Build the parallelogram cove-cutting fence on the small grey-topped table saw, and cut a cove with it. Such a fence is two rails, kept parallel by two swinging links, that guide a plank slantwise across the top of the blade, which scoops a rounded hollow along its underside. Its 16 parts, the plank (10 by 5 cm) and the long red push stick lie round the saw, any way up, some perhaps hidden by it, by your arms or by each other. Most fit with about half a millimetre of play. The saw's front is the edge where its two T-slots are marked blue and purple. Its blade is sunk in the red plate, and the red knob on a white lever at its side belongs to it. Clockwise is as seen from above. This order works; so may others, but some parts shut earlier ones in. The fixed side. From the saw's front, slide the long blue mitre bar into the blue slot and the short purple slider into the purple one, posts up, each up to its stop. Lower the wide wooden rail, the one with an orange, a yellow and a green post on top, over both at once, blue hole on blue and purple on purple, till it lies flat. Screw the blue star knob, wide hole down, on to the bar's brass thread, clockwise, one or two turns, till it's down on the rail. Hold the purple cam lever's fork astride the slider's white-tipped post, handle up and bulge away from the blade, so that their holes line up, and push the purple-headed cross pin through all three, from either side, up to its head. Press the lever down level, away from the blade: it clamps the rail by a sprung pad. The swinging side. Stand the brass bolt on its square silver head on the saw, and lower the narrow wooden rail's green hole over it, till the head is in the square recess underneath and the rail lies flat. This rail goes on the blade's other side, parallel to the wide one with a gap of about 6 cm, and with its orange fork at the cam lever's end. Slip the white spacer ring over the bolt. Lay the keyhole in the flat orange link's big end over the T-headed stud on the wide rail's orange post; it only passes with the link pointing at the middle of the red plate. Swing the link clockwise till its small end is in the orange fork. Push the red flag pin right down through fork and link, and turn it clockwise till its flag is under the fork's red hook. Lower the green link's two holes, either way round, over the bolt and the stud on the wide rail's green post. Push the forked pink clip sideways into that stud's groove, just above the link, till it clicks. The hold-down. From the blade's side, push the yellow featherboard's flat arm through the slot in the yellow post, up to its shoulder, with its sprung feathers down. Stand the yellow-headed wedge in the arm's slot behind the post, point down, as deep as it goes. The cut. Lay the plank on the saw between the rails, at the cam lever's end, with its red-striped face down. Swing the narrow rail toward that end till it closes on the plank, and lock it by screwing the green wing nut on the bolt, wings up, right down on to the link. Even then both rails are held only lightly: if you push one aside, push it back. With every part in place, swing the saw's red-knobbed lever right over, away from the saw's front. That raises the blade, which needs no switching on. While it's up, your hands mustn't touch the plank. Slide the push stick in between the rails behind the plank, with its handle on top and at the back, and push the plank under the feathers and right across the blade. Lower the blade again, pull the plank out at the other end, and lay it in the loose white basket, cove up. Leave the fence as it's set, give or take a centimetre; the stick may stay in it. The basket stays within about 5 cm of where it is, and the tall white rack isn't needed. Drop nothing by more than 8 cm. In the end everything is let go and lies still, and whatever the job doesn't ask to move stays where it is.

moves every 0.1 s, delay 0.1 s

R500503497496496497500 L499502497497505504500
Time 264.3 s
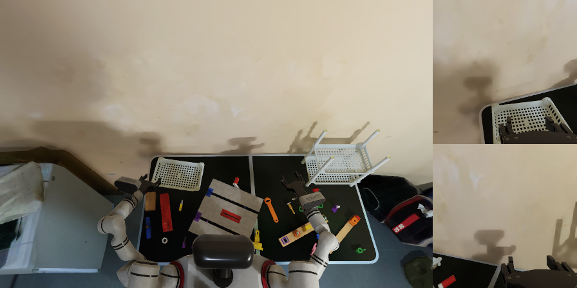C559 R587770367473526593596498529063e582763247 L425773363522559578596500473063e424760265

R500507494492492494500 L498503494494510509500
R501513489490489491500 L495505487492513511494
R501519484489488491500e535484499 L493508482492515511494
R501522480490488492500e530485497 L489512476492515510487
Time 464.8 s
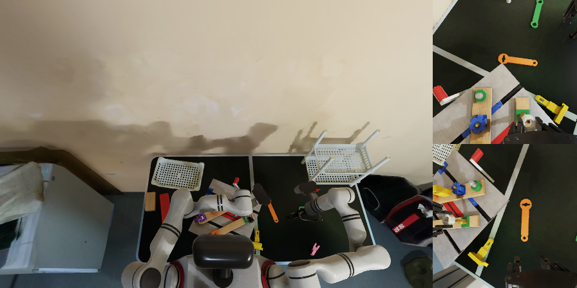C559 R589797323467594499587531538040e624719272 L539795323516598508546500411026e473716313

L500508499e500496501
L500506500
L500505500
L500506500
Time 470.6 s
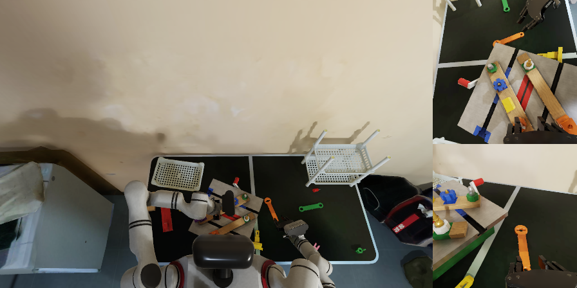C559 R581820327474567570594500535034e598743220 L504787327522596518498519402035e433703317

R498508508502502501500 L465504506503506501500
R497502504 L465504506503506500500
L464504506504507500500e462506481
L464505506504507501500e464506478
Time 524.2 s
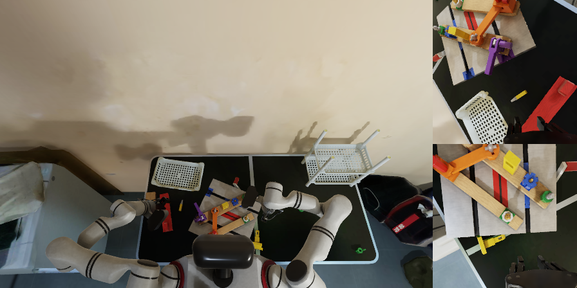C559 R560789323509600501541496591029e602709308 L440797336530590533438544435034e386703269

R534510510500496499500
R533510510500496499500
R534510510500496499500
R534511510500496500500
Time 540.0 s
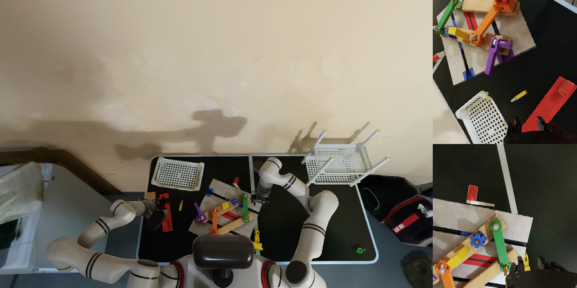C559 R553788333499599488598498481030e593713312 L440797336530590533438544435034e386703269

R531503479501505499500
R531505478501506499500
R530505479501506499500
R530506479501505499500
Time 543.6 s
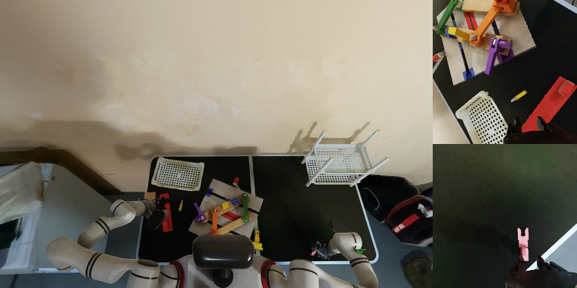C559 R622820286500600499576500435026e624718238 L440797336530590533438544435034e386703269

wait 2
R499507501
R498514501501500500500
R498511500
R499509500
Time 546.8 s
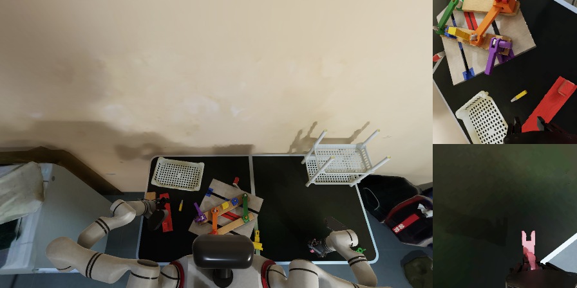C559 R616816289499600501582501443011e625716240 L440797336530590533438544435034e386703269

R476480516500493500490
R475482516500494499490
R475483517500493499490
R475485517500493500490
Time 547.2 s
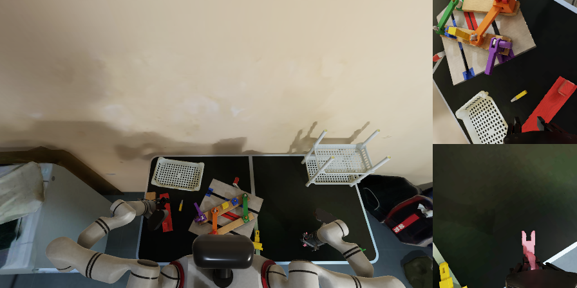C559 R605808295500600501587501451011e627715248 L440797336530590533438544435034e386703269

R474485517500493500490
R472486517500494500490
R471487518500494500490
R471487519500494500490
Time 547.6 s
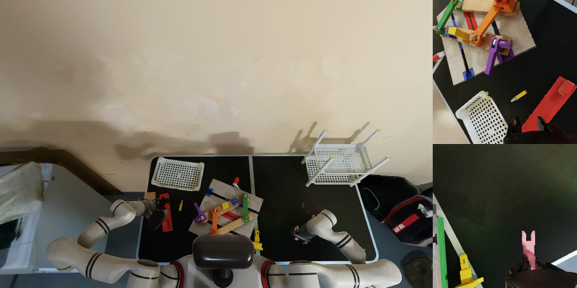C559 R595803302500600500591500458011e627717261 L440797336530590533438544435034e386703269

R470488518500494500490
R470489518500494500490
R470489518500493500490
R470489519500494500490
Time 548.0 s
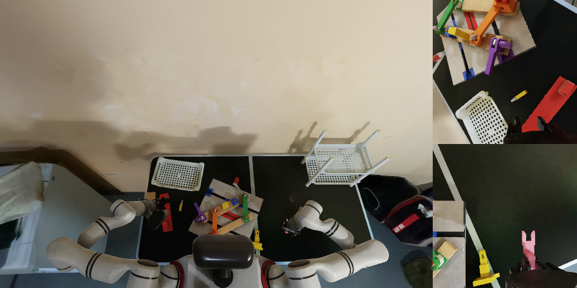C559 R583798308500600500593500465011e623719276 L440797336530590533438544435034e386703269

R470490519500494500490
R470491518500494500490
R470492518500494501490
R469492518500494501490
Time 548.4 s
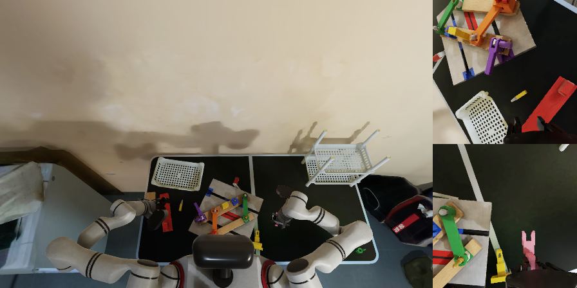C559 R571794316500600500596500472011e616720291 L440797336530590533438544435034e386703269

R469493518500495500490
R469494518500494500490
R469495518500493500490
R469496518500493500490
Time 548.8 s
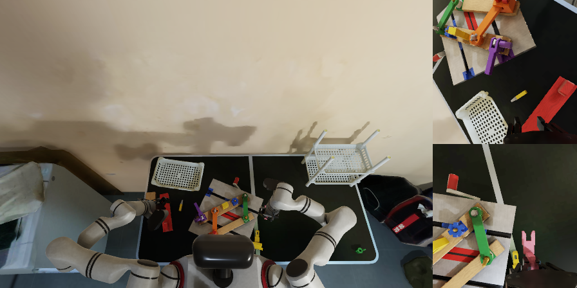C559 R558792322500600500598500479011e605719302 L440797336530590533438544435034e386703269

R469497518500493500490
R469500518500493500490
R471502517500492500490
R480501511500495500490
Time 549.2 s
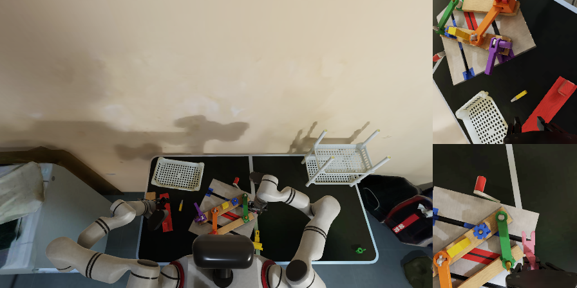C559 R546791329500600500599500489011e594719310 L440797336530590533438544435034e386703269

R486506508500495500490
R488510508500493500490
R487510507500493501490
R489508506500495501490
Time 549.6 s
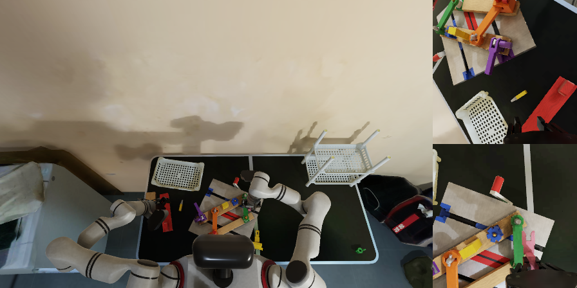C559 R540794333500600500600500499011e588719313 L440797336530590533438544435034e386703269

R494505503
R498505502
R500507501
R500508500500500500490
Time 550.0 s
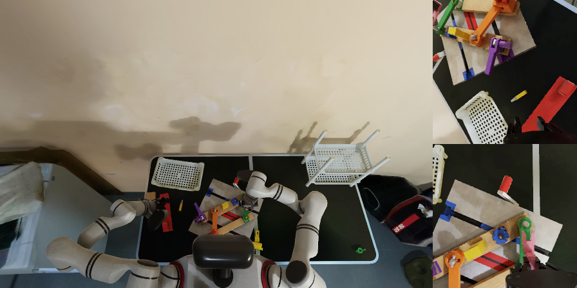C559 R538796334499600500600501502011e586721314 L440797336530590533438544435034e386703269

R500508500
R500508500500499500490
R500508500
R500505500
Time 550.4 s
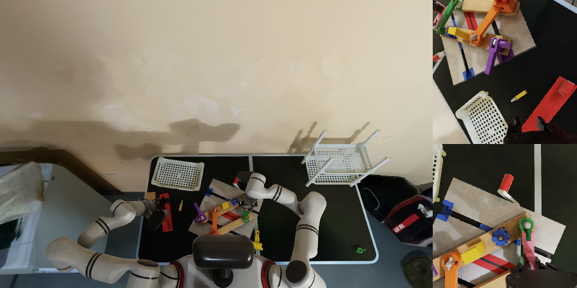C559 R538799334500600501600500503011e586722313 L440797336530590533438544435034e386703269

R500502500
hold
hold
R501503501
R501505503
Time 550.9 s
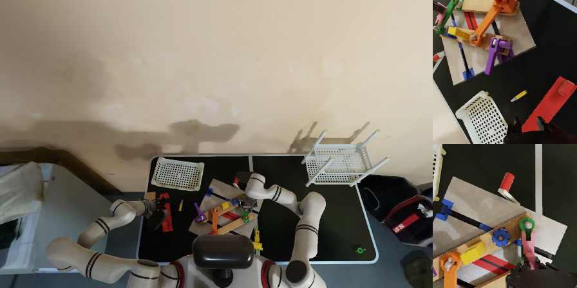C559 R538800334500600501600500503011e586722313 L440797336530590533438544435034e386703269

R501504505
R500502506
R500500506
R499500506
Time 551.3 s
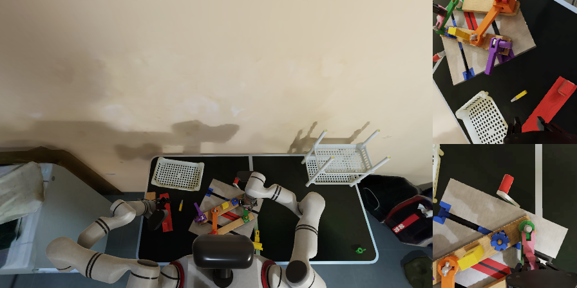C559 R538801336500600500600500503011e585723313 L440797336530590533438544435034e386703269

R499500506
R499500506
R499500506
R500500506
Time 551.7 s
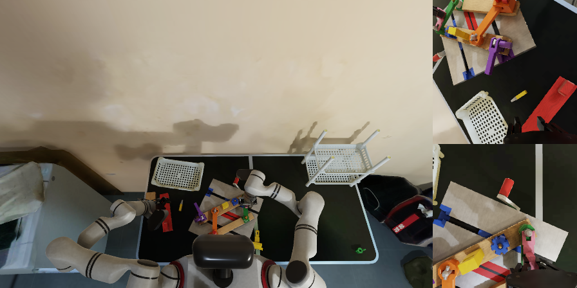C559 R538801338500600500600500503011e584722314 L440797336530590533438544435034e386703269

R500500506
R500500506
R501500507
R501500507
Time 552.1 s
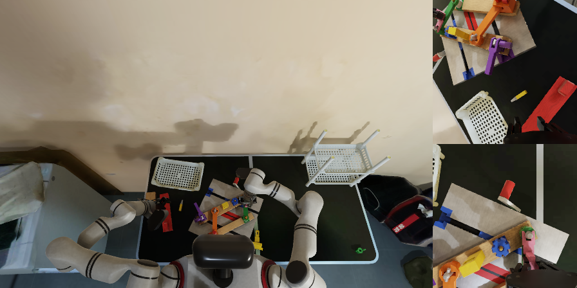C559 R538801339500600499600500504011e584722314 L440797336530590533438544435034e386703269

R500500507
R500500505
R501500503
R501500502
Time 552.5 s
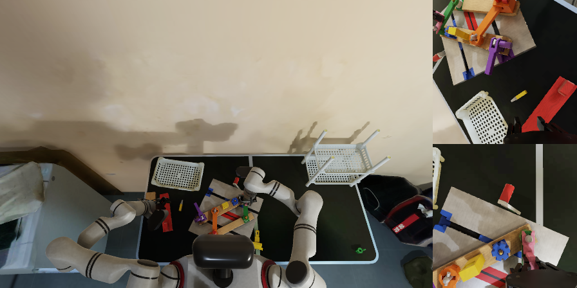C559 R538801340500600500600500503011e583722314 L440797336530590533438544435034e386703269

R500500502
R500500503
R500500503
R500500502
R500500502
R501500503
R501500503500500500514
R500500502500500500510
R500500502501500500507
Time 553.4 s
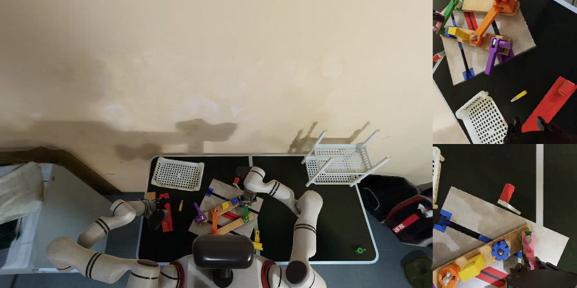C559 R538801341500600500600500503016e583722314 L440797336530590533438544435034e386703269

hold
hold
hold
R501490500
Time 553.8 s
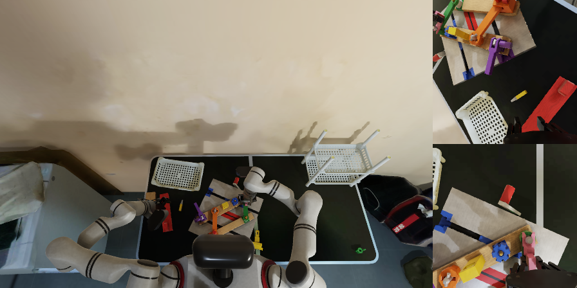C559 R538801341500600500600500504020e583721315 L440797336530590533438544435034e386703269

R501481500
R500477501
R500478501
R500487501
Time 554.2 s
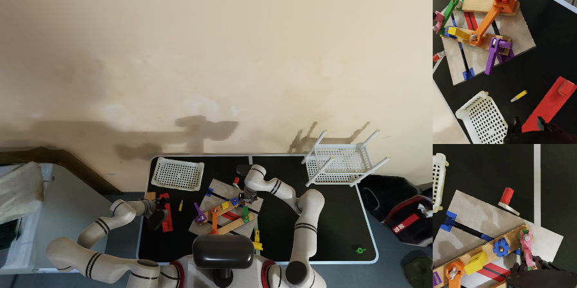C559 R538795341499600500600501503020e583719315 L440797336530590533438544435034e386703269

R501495501
hold
hold
R501491499499496501500
R501482498499493503500
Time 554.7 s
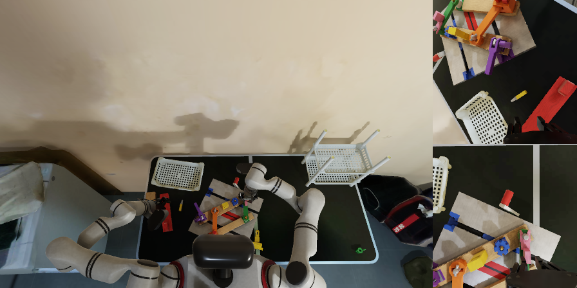C559 R538792341499600500600501505020e584717316 L440797336530590533438544435034e386703269

R504481495499488506500
R507484490499484507500
R512491485499485508500
R513495482499485508500
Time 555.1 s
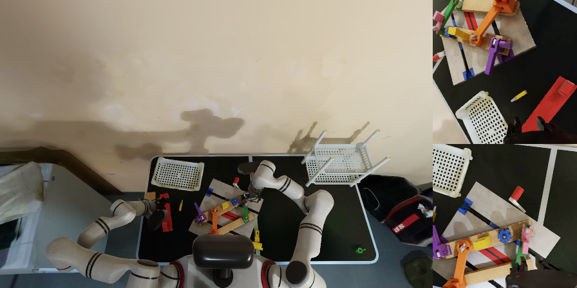C559 R539786338491600498597510524020e590715313 L440797336530590533438544435034e386703269

R517500477499485508500
R517503475500485509500
R519507473500486509500
R518509472501486508500
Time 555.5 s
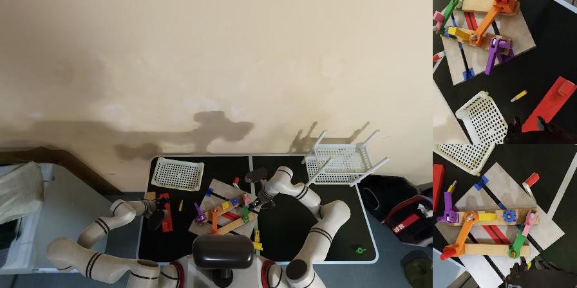C559 R545786329480598494586521547020e603718305 L440797336530590533438544435034e386703269

R518511472501487508500
R517513472501487508500
R517515472502488508500
R515516472502489508500
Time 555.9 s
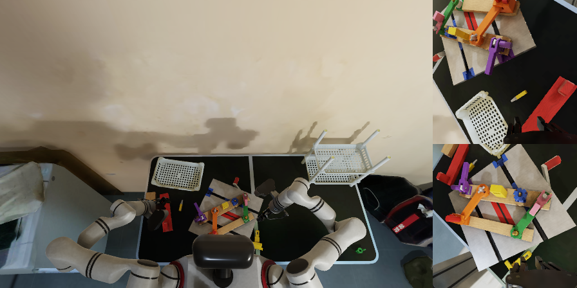C559 R552790318470595490571529565020e614722291 L440797336530590533438544435034e386703269

R515517473502489508500
R514518474502488508500
R513520474503488509500
R511521475503488510500
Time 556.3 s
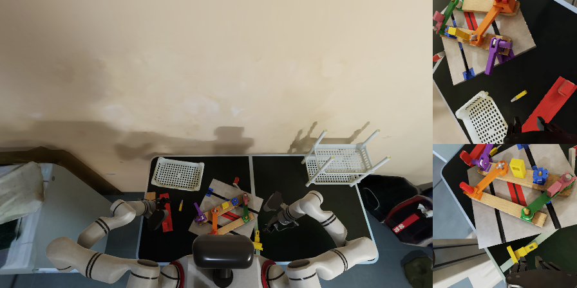C559 R558797307461591487552533579020e620727276 L440797336530590533438544435034e386703269

R508522477503489510500
R505521481503489509500
R502514488502493506500
R499512492502494506500
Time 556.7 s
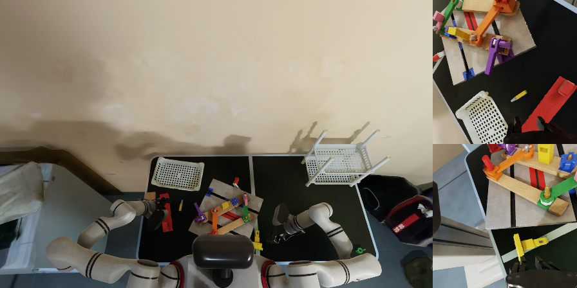C559 R562806299453587484533534588020e621731264 L440797336530590533438544435034e386703269

R498513494504493507500
R498513493503494506500
R497509496502496504500
R497508498501498503500
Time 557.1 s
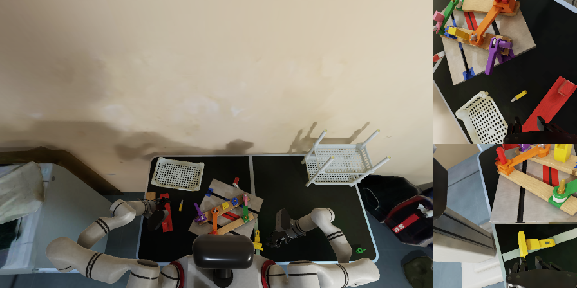C559 R562810296448584483521532592020e620734261 L440797336530590533438544435034e386703269

R497508499
R497507499500500501500
R497507500500499501500
R497508500500499501500
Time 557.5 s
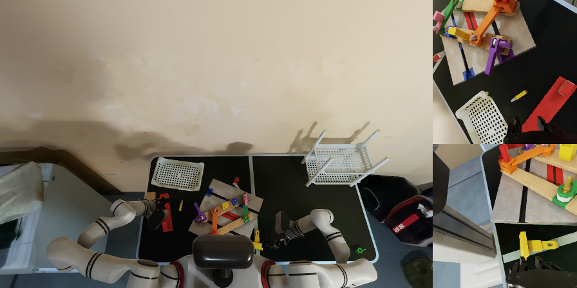C559 R561813296446582482519532593020e619736260 L440797336530590533438544435034e386703269

R497506500
R498502501
hold
hold
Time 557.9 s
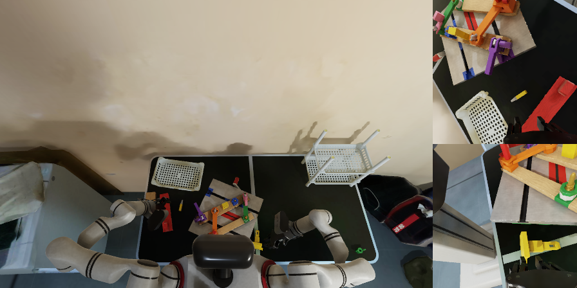C559 R560815295446582482518532593020e618737261 L440797336530590533438544435034e386703269

hold
R496507500
R492512499501499500500
R493509498
R494507499
R495508498
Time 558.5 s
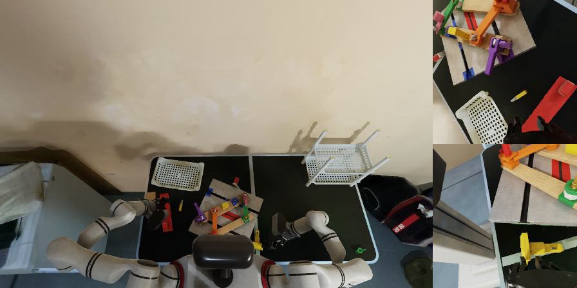C559 R558818295446582482517532593020e617739261 L440797336530590533438544435034e386703269

R494508498
R497506499
R497505499
R496506498
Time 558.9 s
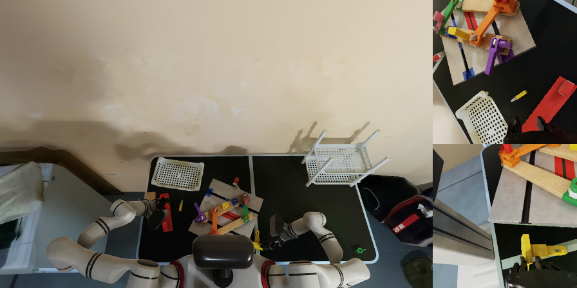C559 R556821295446582482517532593020e616740260 L440797336530590533438544435034e386703269

R495506498
R496506498
R498504499499500501479
R499502499499500500479
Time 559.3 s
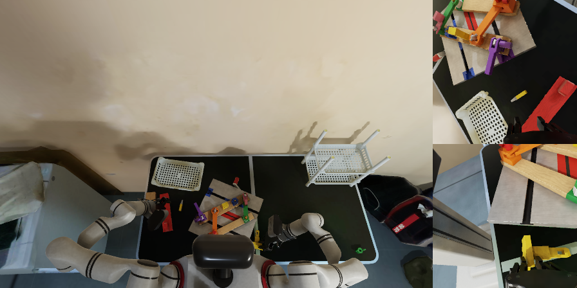C559 R555823294446582482517532593016e615742260 L440797336530590533438544435034e386703269

R499500500500500500489
R500500500501500500489
R500500500500500500489
hold
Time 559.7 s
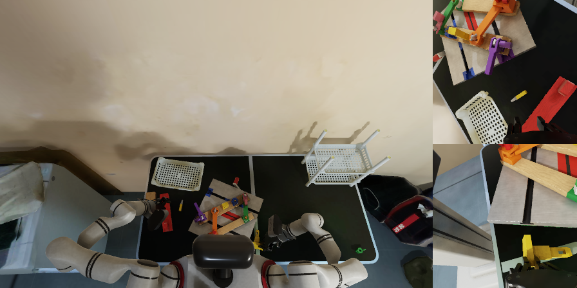C559 R555823294446582482517532593012e615742260 L440797336530590533438544435034e386703269

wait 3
R500488500
R500477500
R503472490503495501490
R506474480505491500490
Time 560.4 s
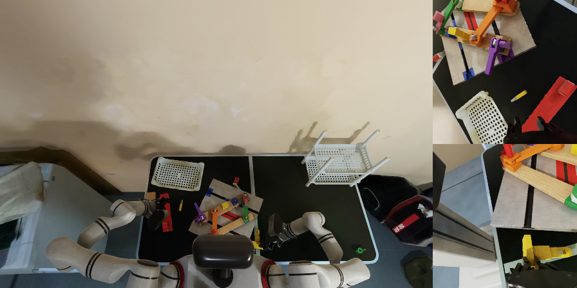C559 R554817294446582482516531594012e617739260 L440797336530590533438544435034e386703269

R506476472505491500490
R503476473505491500490
R498474475505490500490
R494471480506489500490
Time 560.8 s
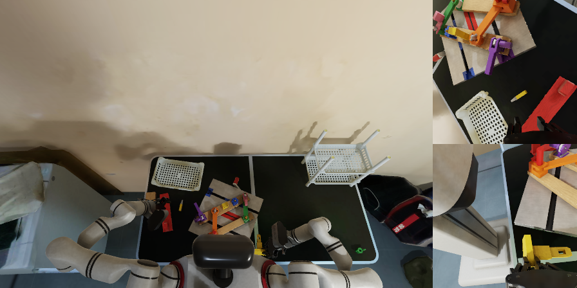C559 R556807284448583481503524597012e621733253 L440797336530590533438544435034e386703269

R487472492506488500490
R482474501506488500490
R478478515506488501490
R478483520505489501490
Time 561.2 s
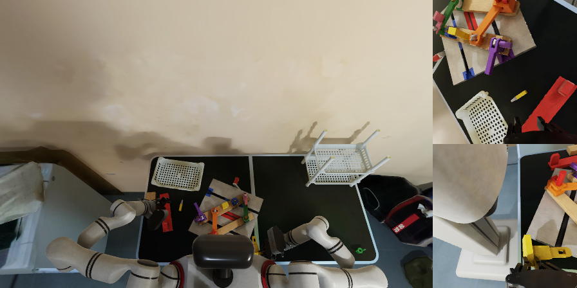C559 R550796282450584480487516598012e622730257 L440797336530590533438544435034e386703269

R477487526505491501490
R477489526504492501490
R478492528504492501490
R479494529504492501490
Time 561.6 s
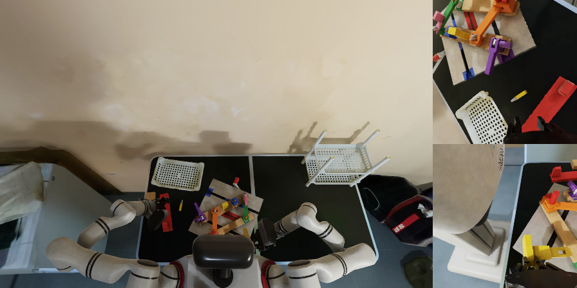C559 R541792292452585479476510596012e619731275 L440797336530590533438544435034e386703269

R480497530504492501490
R480498531503493500490
R481500531503493500490
R482502529504493501490e477504527
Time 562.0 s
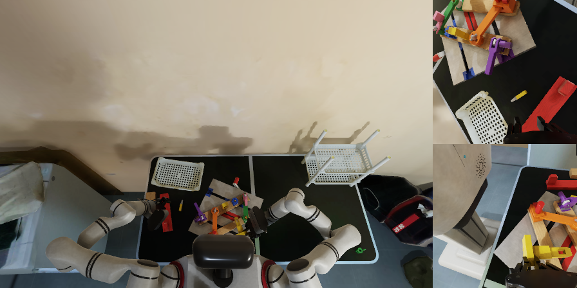C559 R533791304454586478466506594012e611731289 L440797336530590533438544435034e386703269

R489502517502496501490e484505515
R491503513501496501490
R492505514502495500490
R491506515502495500490
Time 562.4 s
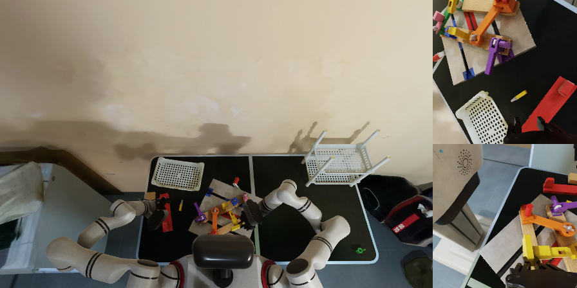C559 R529792312454586478460503592012e605732296 L440797336530590533438544435034e386703269

R492504512502496501490
R495502508
R497504503
R498507502
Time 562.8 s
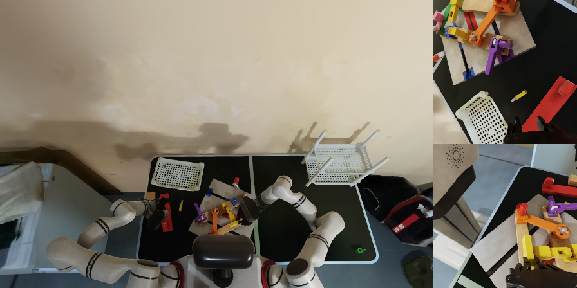C559 R526794316455586477456501590012e601732299 L440797336530590533438544435034e386703269

R498508501
R499507501500499500490
R499507501
R499506501
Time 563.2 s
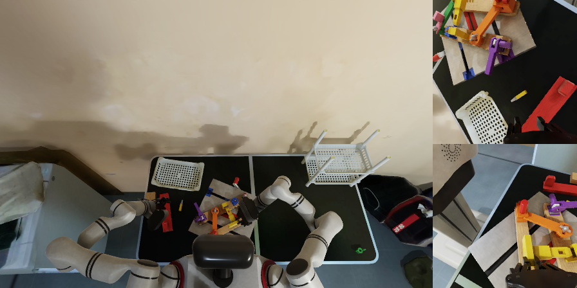C559 R526797316456587477455501589012e600733299 L440797336530590533438544435034e386703269

R499504501
R499501500
hold
hold
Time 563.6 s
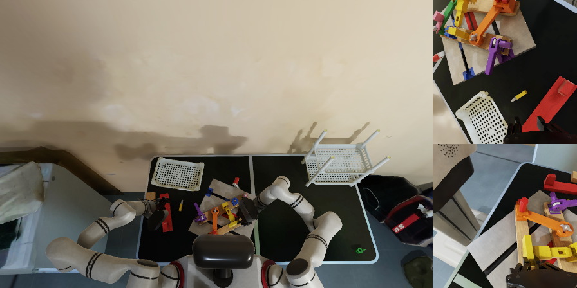C559 R526798317456587477455501589012e600734299 L440797336530590533438544435034e386703269

hold
R498501502
R497502505501500499490
R497501506
R496500506
R497500506
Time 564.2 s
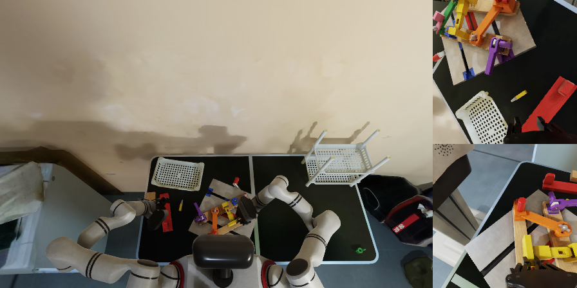C559 R525799318456587478455500589012e599734300 L440797336530590533438544435034e386703269

R497500506
R497500507
R497500508
R497500507
